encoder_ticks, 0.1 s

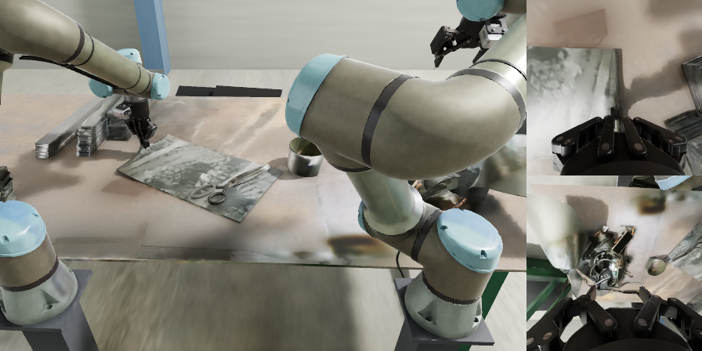R joints 46 -127 111 -96 -71 -41, 376 -497 422, 48 1 -88, -1 100 0, 87. L joints 73 -60 97 -127 -91 11, 636 384 43, 0 0 -100, 46 89 0, 9. Camera -555 -77 729, 83 3 -56, 4 -100 0
2570,608,3315,951,1240,1587,87,2881,1363,3150,600,1018,2172,9

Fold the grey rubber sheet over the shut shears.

2570,608,3315,951,1240,1587,88,2879,1348,3139,629,1017,2178,0
